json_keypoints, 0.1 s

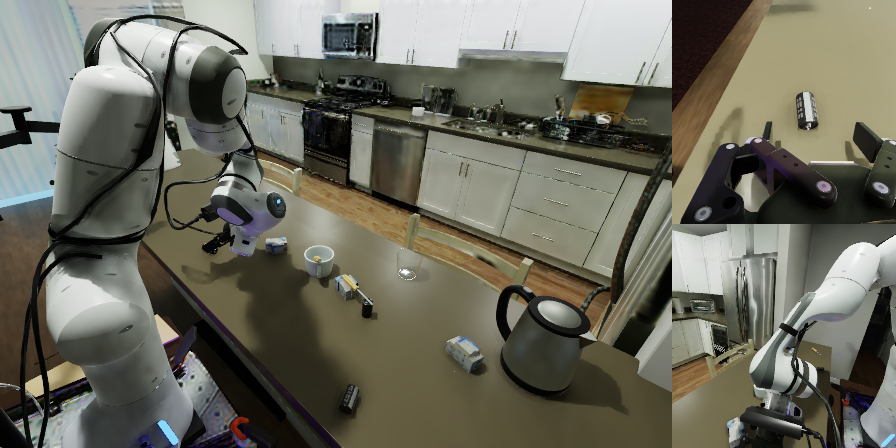R 344 391 54, -18 76 -62, 97 23 0, 85. Camera -17 -497 628, 62 61 -49, 71 -71 2
{"arm": {"points": [366.2, 299.0, 127.7, 293.0, 378.6, 53.7, 395.4, 402.9, 53.5]}}

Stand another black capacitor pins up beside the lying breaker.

{"arm": {"points": [366.2, 314.1, 115.8, 308.1, 396.3, 41.7, 375.4, 414.7, 42.2]}}
